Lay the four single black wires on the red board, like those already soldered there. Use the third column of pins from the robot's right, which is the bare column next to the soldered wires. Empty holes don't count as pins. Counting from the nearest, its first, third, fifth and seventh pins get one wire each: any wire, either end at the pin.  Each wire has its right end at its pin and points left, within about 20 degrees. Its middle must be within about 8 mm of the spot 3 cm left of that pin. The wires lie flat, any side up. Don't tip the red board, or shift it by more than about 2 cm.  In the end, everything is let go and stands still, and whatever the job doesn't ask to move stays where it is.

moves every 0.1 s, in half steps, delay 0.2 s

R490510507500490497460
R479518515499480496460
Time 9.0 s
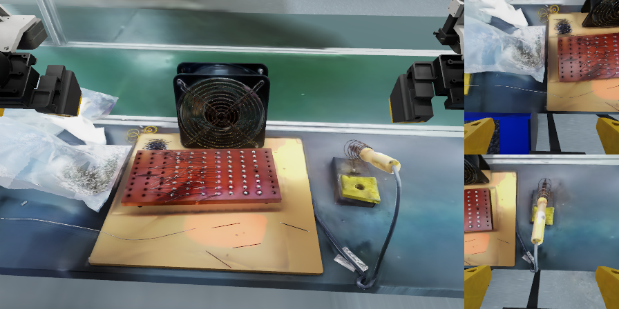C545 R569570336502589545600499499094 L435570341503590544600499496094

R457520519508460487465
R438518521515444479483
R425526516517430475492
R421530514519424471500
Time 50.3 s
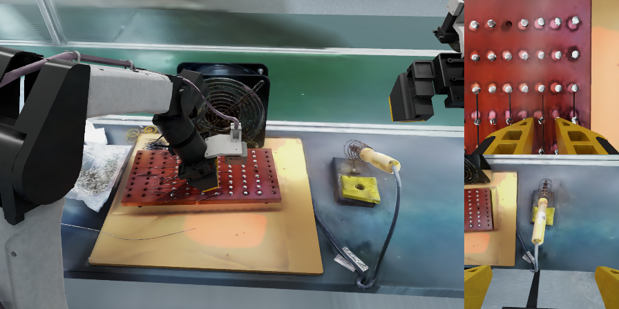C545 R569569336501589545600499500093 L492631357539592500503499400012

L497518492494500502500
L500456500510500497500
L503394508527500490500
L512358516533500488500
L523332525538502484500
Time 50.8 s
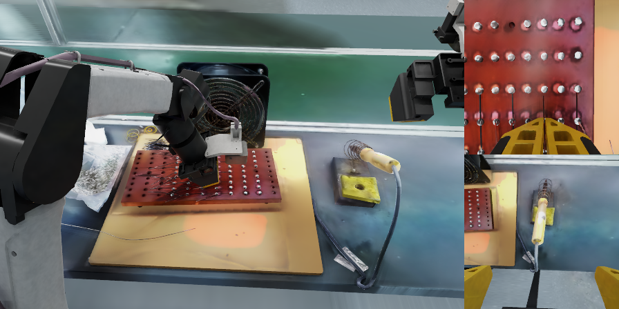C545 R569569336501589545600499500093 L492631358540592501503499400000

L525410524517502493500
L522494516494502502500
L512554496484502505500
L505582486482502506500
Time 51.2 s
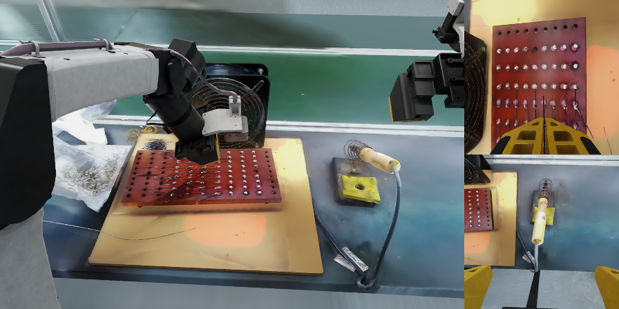C545 R569569336501589545600499500093 L493617360543590510503509400000

L503554488492502503500
L507532492
L506510501
L504502502502500499500
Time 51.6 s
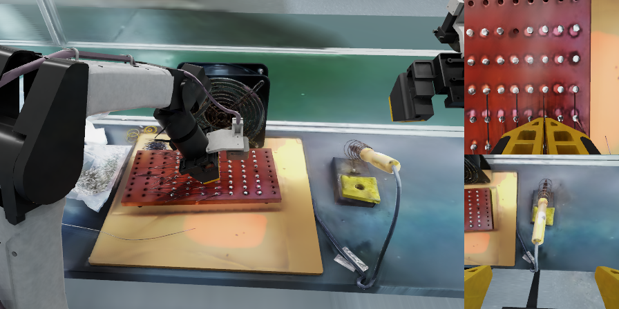C545 R569569336501589545600499500093 L493630358539592500503499400000

L504498502
L505496504
L505494504
L504494502
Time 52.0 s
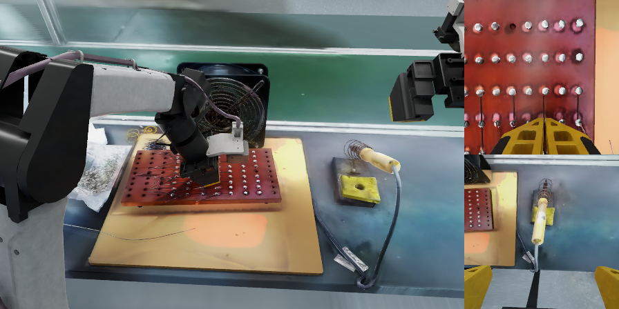C545 R569569336501589545600499500093 L493631358539592500503498400000

L504494502
L506494501
L504494502
L506494501
L504494499
L503494500
L503494500
L503496500
L503496500
L503496500
L501496502
L501496502
L501496502
L501496502
L501496502
L501496502
L501496502
L501496502502500499518
L500498500500500500518
L502454506511500494512
L506408511524500489500
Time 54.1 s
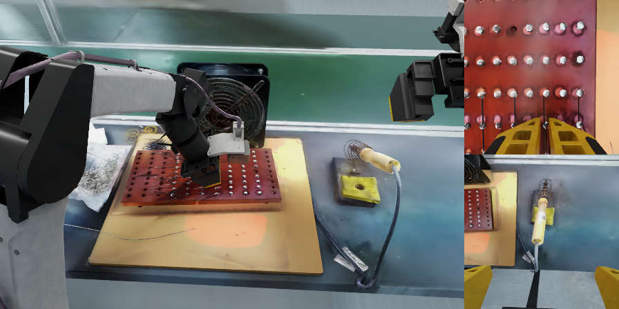C545 R569569336501589545600499500093 L493631358539592500503499400012

L506354515529500489540
L507320517526502488540
L501396502502502499540
L495484486480502507537
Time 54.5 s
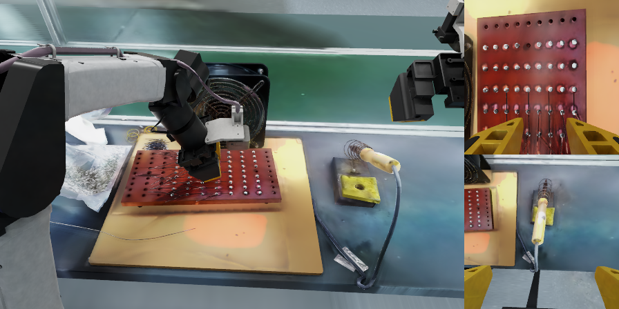C545 R569569336501589545600499500093 L494618359542590508503507400048

L491530482477500509526
L498532494485500506508
L501514504
L501506504
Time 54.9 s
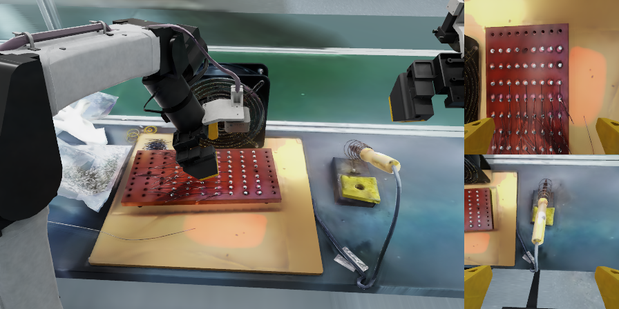C545 R569569336501589545600498500093 L493611357540592502503501400093

L502504506
L501506504
L501506504
L501504502
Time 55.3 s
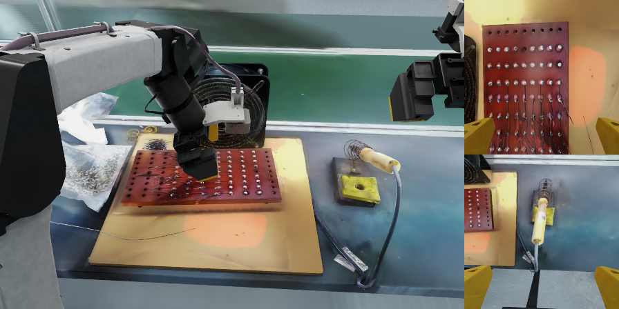C545 R569569336501589545600498500093 L493611357540592501503500400094

hold
hold
hold
hold
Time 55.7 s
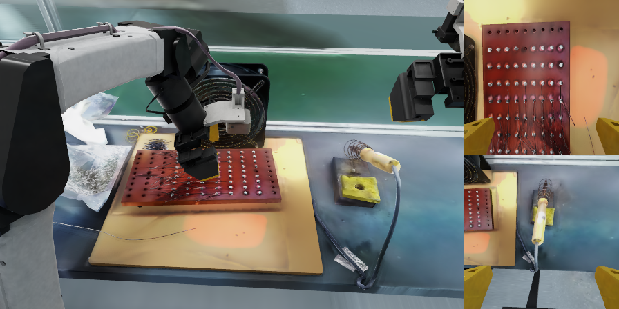C545 R569569336501589545600498500093 L493612357539592501503499400094

hold
hold
hold
hold
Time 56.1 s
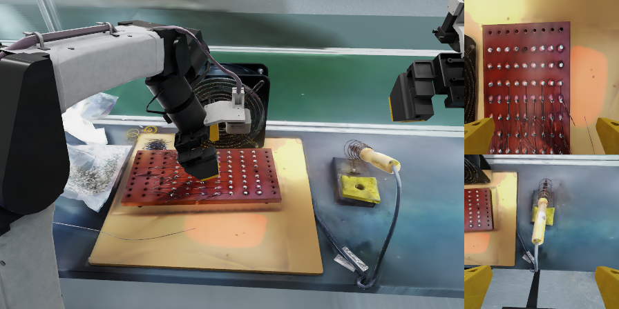C545 R569569336501589545600498500093 L493612357539592501503499400094

hold
hold
hold
hold
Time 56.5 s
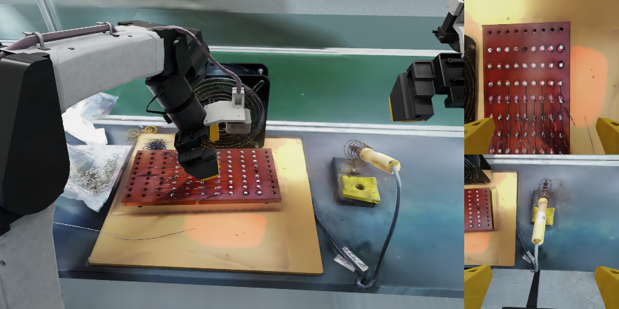C545 R569569336501589545600498500093 L493612357539592501503499400094

hold
hold
hold
hold
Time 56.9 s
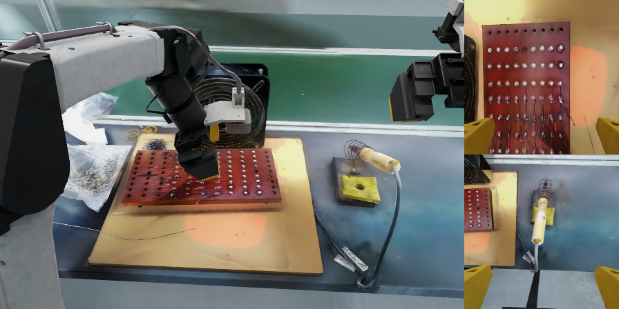C545 R569569336501589545600498500093 L493612357539592501503499400094

done
